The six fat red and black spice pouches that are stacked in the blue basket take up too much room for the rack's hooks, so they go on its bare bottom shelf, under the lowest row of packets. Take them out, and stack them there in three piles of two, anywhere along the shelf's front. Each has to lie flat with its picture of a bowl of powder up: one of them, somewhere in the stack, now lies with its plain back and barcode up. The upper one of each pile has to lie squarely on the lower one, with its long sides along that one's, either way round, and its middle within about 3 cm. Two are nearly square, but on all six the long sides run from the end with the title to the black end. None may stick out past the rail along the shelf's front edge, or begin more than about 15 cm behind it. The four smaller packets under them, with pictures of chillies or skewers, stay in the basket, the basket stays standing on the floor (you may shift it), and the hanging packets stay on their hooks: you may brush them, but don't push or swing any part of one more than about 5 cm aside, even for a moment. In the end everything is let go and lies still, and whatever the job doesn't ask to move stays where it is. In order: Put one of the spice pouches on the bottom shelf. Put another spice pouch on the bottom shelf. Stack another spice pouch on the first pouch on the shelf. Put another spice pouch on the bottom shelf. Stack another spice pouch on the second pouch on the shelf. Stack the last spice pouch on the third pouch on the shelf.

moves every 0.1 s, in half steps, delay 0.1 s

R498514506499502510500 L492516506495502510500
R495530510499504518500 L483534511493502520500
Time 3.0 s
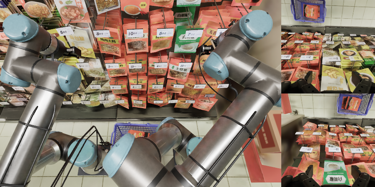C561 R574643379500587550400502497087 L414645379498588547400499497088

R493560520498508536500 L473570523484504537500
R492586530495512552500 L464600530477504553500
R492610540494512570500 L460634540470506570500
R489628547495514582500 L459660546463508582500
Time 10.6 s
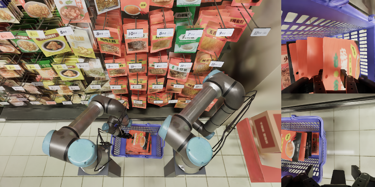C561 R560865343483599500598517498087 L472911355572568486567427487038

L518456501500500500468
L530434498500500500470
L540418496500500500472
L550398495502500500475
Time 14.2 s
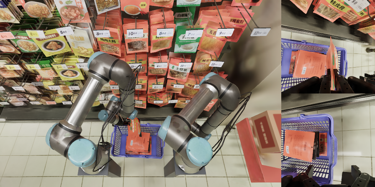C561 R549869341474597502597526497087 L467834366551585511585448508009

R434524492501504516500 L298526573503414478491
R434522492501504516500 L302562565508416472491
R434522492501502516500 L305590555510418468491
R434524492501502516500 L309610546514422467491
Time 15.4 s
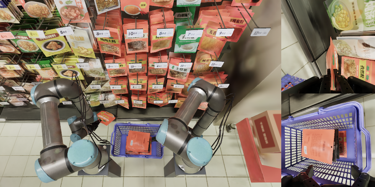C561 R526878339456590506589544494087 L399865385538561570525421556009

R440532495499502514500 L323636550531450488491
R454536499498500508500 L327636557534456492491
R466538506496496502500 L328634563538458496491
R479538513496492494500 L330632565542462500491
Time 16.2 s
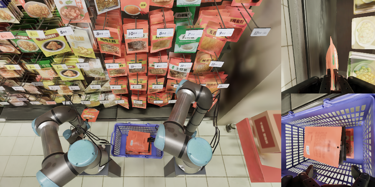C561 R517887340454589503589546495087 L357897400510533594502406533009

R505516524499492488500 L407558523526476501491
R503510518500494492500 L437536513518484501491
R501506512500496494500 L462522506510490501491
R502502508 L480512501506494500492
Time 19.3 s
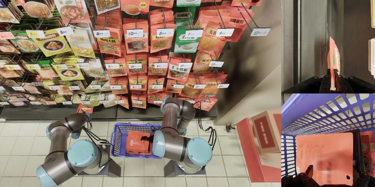C561 R500918352439579510578562488087 L342911426499540592499408540014

R474490501500500500460 L502492498500500500531
R476484501500500500460 L500488498500500500517
R482480499500500500460 L501486482
R486476499 L500486466
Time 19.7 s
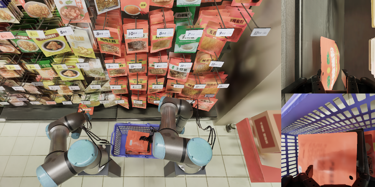C561 R497918352439579510578561488081 L343910425499541591499409541048

R490472497500500500460 L499478440
R494468498500500500460 L498470420
R498462498500500500460 L500474432
R500458498500500500460 L501478452
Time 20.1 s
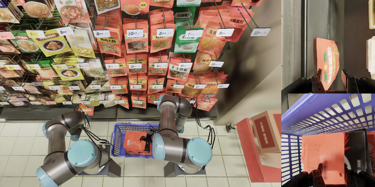C561 R496914352439579510578561488042 L343908419499541591499409541048

R490450499498500500463 L500486472
R482444499498500500468 L499492488
R466432502498500500471 L498494496
R452422503500500500474 L498496500
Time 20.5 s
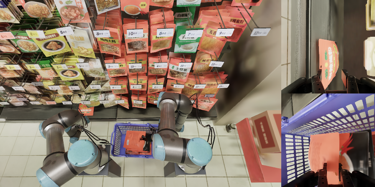C561 R495909352439579510578562488024 L343907414499541591499409541048

R438408507500500500477 L498496502
R425396508500500500480
R423378508500500500483
R425362508500500500485
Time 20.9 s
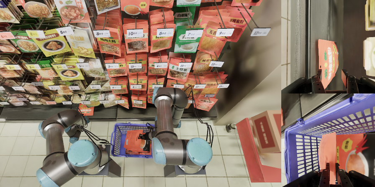C561 R488898353439579510578561488014 L343906414499541591499409541048

R448342503498500492486
R472328500497500484487
R494316496495500478487
R508310494496500472490
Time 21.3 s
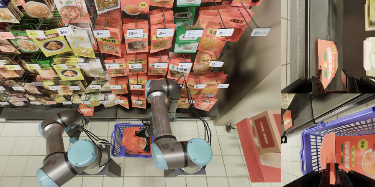C561 R481880355442581509580559488012 L343906414499541591499409541048

R514330493495500474490
R515352491495500476490
R511398491497500484490
R506436492497500490490
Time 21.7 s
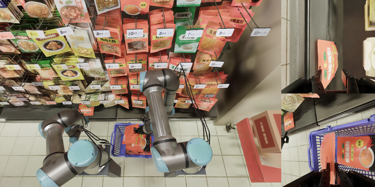C561 R482860354451587508586550487012 L343906414499541591499409541048

R504464494
R502482496
R502492496
R500496496
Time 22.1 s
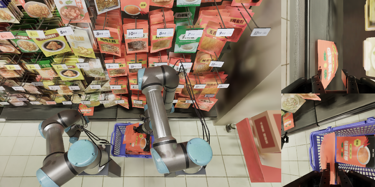C561 R483854354453588507587547487012 L343906414499541591499409541048

hold
hold
hold
hold
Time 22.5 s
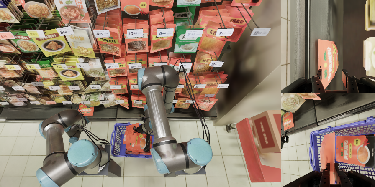C561 R483853354454588507587547486012 L343906414499541591499409541048

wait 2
R518496505506496498490 L516500493498502504500
R534488510512492495490 L531502488496502508500
R565476524523484489490 L557500475491504514500
R592464535531478484490 L578494466489506519500
R621450549539470474490 L605488450485510525500
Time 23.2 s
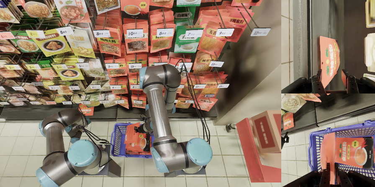C561 R487852355455589509589546491012 L347907412498543590502410543048

R641440558546466468490 L624482437480512529500
R655432563550462463490 L636476425478514533539
R663428565550460459490 L643472420478516537539
R665426565550460459490 L647470414478518537539
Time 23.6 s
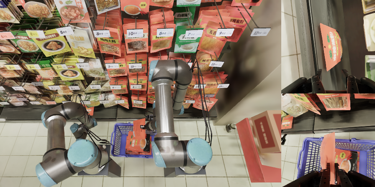C561 R502845361464591520593535511012 L361906405497549587514414549048

R665426563550460459490 L649470412478520539539
R661430561550462459490 L647470408480522537529
R657434561552462459490 L646470404482524537515
R653450559552464457490 L642468400484528537500
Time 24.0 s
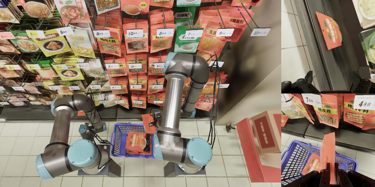C561 R522837369474590535594514532012 L380903394496557582531423555087

R651464558553464455490 L640466396486530537500
R649496554551464451490 L634458395486536537500
R647524550549466449490 L630454391486542537500
R638570540547466445490 L626444393480550535500
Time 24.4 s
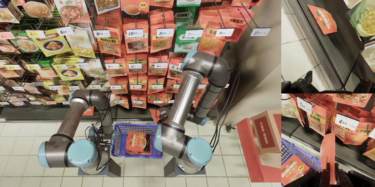C561 R540832376484584551588489547012 L397899381497562579549432555088

R630608533545466442490 L624434399476558535500
R617642526545468440490 L619430406470562532500
R605666524543470440490 L619426416466566532500
R593678525545470438490 L616430422460568530500
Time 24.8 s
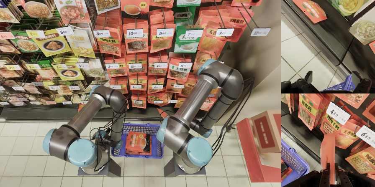C561 R556844381494575565575460553012 L413892369505570572570446548088

R585686529548472437490 L616434424456568528500
R586678543554472433490 L620444429455568522500
R591672557558474431490 L626452429451568517500
R594660571562474429490 L636470433449566511500
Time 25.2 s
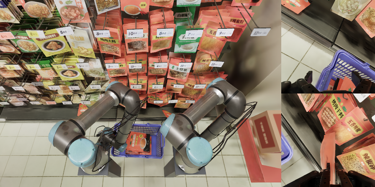C561 R568866385503561579554432550012 L427885359514582555586462533088

R598650582564474429490 L646484438448566507500
R588642583562472433490 L647512444448564499500
R574636582559472439490 L649536452448560493500
R550622571553474449490 L628560459453554487500
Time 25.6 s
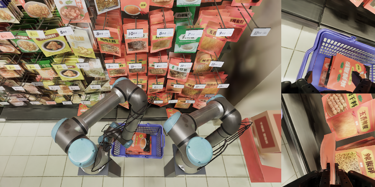C561 R579884395508536593527409533012 L444883351523592531595471515088

R529612562546474456490 L608578464457546484500
R509590547536478468490 L576578470465536484500
R496574534529480476490 L550576473471526486500
R493550522519486485490 L529554482480516491500
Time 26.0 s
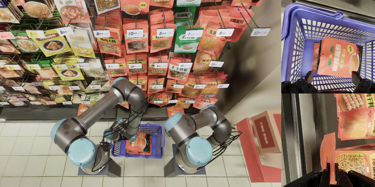C561 R584898403502515599506401515012 L457892347532594508595467501088

R491530512513492491490 L517536489488510493500
R494516506506496494490 L508520494494506496500
R496508502 L504510498
R498504502 L502504500
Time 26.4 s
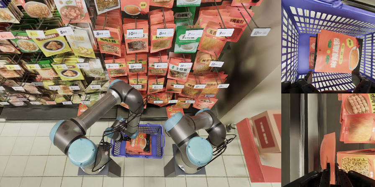C561 R583903405498509600500400509012 L460897345536593500593464498088

hold
hold
hold
hold
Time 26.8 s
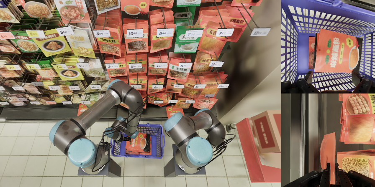C561 R583903406498509600500400509012 L460897345536593499593464498088

hold
R499502526 L504520502500504496500
R499504552 L508538506499508490500
R498506576 L513570523499514482500
R501506592 L518596537497520474500
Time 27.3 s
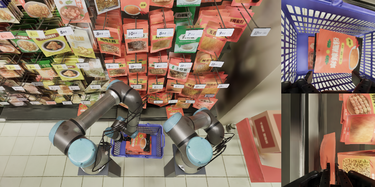C561 R583904408498509600500400509012 L460899345538593499593462497088

R503506598 L523614551496524468500
R501508598 L525624559496526466500
R501510588494500500490 L523616557496520470500
R502512578488500499490 L519606553497512476500
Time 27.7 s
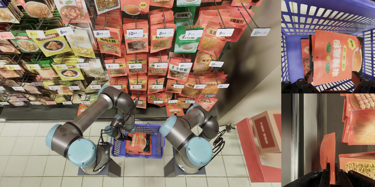C561 R582905419498509600500400509012 L463913351548587493587451489088

R503516558478500501490 L524586535499506482500
R502518542470500500490 L531572520499502486500
R502522528464500500490 L536556506499502490500
R501524518460500500490 L536546498498502492500
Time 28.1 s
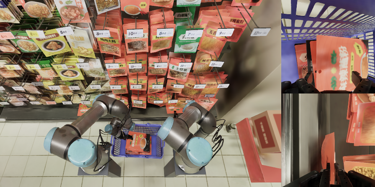C561 R583907426498517599500401517012 L466924356555583491582444486088

R501524512458500500490 L534536496
R502524508456500498490 L528526496
R502522506466500498490 L526516495
R502520504476500499490 L524508495
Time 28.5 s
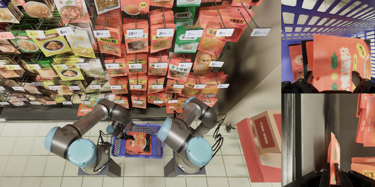C561 R583910428499533594500406533012 L470929356557581490580442486088

R502512502486500499535 L526502495
R502504502494500500535 L526498495
R502496502498500500534 L524492495500500502460
R502492502498500500534 L524484499500500500460
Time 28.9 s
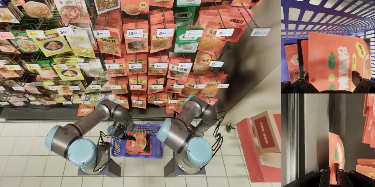C561 R582912428499540591500408540018 L473929354558581489580441486088

R502488500500500500526 L520478499500500500460
R502488496500500500511 L516474501
R503488480 L510470503502500500460
R504486464 L508466502502500500460
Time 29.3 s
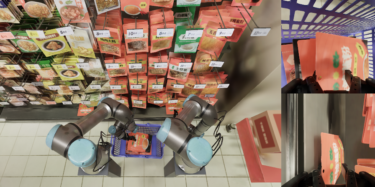C561 R582911428499541591500409541048 L475927354557581489580442486059

R505478440 L502464502502500500460
R504470420 L500460502500500500460
R504474432 L510450501500500500460
R503480450 L520442499500500500460
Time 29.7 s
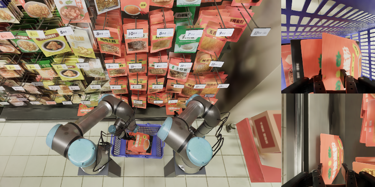C561 R582909421499541591500409541048 L476923354558581490580441486040

R504486472 L536430496500500500463
R503492488 L548420493500500502468
R502494496 L565406492502500502473
R502496500 L575392488502500500477
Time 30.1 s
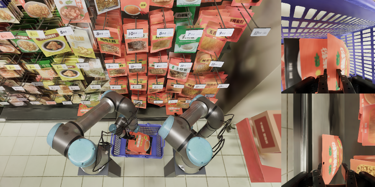C561 R583908416499541591500409541048 L479915354558581489580442486021

L577372488502500500481
L575358488500500500484
L555340491502500504487
L534328496502500508488
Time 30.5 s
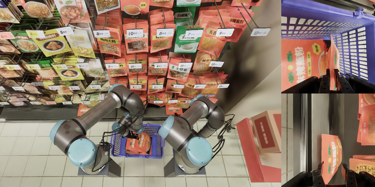C561 R583907416499540591500409540048 L488901352557581490580442486013

L516318499503500512488
L504314500503500514490
L498312502503500516490
L494310502503500516490
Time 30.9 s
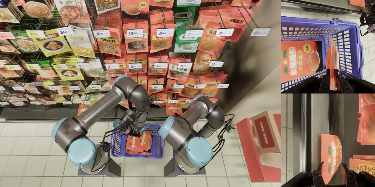C561 R583907416499540591499409540048 L490880352553584490583446486012

L492332500503500514490
L492356500503500512490
L496400500501500510490
L498436500502500506490
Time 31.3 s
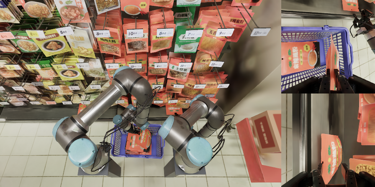C561 R583907417499540591500409540048 L490859352548587491586451485012

L500464500
L500482500
L502490500
L502494500
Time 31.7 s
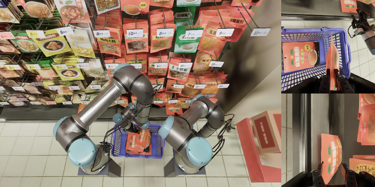C561 R583907417499540591500409540048 L489854352546588492587453485012

hold
hold
hold
hold
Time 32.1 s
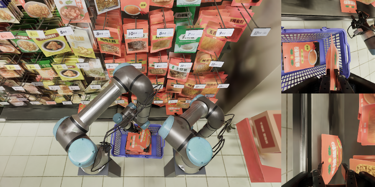C561 R583907416499541591500409541048 L489853352546588492587453485012

hold
L492484508500496498490
L483466515502492496490
L462432528502484492490
L444406539505476488490
L411388551507464486490
L385378560507454486490
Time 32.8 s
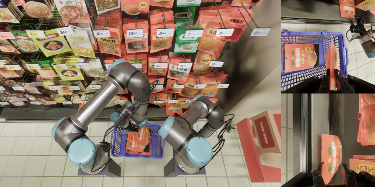C561 R583907416499540591500409540048 L486846355549587496586451489012

L354392566507444488490
L332408569505434490490
L316446568503426488490
L306476567503420486490
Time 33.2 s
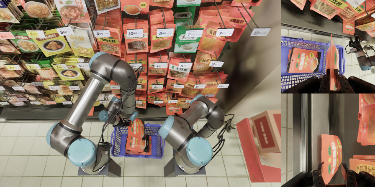C561 R583907416499540591500409540048 L470833363553584509584447507012

L302516563505418480490
L304544559509418474490
L307574549512418471490
L311592544516420467490
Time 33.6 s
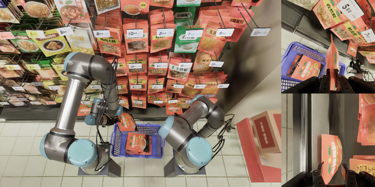C561 R583907416499540591500409540048 L447833371553580529573440533012

L314606532520424467490
L315614520522426469490
L317620510522428471490
L318624502522430473490
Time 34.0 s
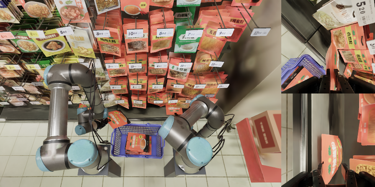C561 R583907416499541591500409541048 L424845376550570552551428548012

L320626498521434477490
L320628498521436479490
L324630502523440481490
L323630508525442483490
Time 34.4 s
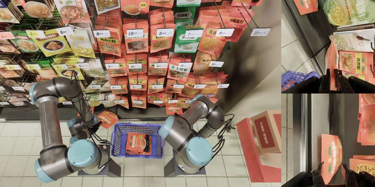C561 R583907416499541591500409541048 L402860377539560570528420553012

L327628520529446488490
L328626533531450490490
L329622549534454492490
L330618561536458494490
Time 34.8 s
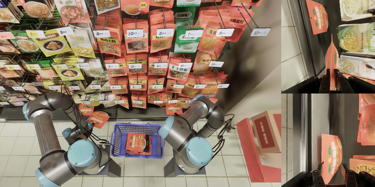C561 R583907416499541591500409541048 L381875380524549584512413548012

L334612575540462496490
L335608585542466498490
L349594586540470500490
L363582585538474500490
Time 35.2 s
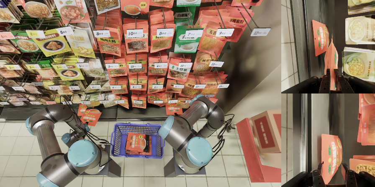C561 R583907416499541591500409541048 L361889390510534593503406534012

L390562570532478500490
L413546557526482499490
L442530537518488499490
L465518522510492499490
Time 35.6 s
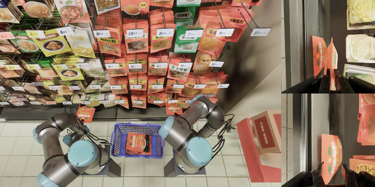C561 R583907416499541591500409541048 L346897399501521598500402521012

L481510509506496500490
L492506504
L496504500
L498504498
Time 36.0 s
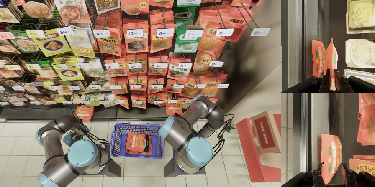C561 R583907416499541591500409541048 L343899401499517599500401517012

L500502498
L500502496
hold
hold
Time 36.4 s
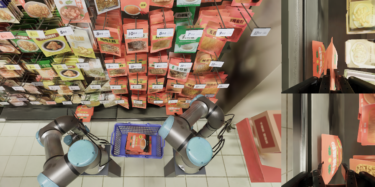C561 R583907416499541591500409541048 L343899401499517599500401517012

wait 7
L498500528
L497502554
L498504578
L499508588
L501512588498500498490
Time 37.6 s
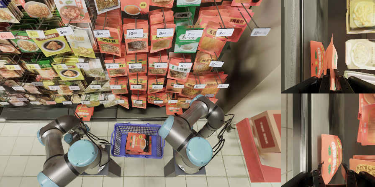C561 R583907416499541591500409541048 L343899406499517599500401517011

L501512586496500498490
L502514574490500499490
L503514562484500499490
L503514546476500499490
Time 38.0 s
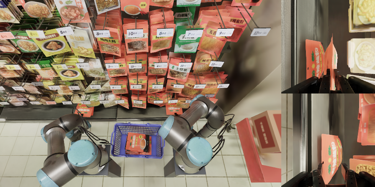C561 R583907416499541591500409541048 L342901416499518598500402518011

L502514532468500500490
L499510526464500500490
L499514516460500500490
L502516508468500500490
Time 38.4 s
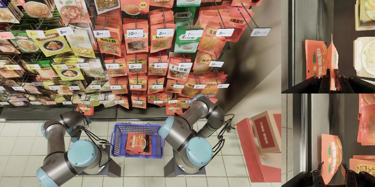C561 R583907416499541591500409541048 L343902421499530595499405530012

L502516504478500499490
L502512502488500499490
L502510498492500500490
L502508498
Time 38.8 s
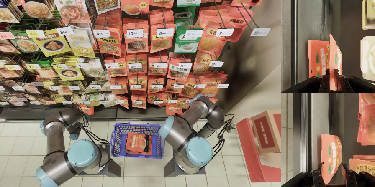C561 R583907416499541591500409541048 L342904422499540592499408539012

L502506498
L502504498
L502504498
hold
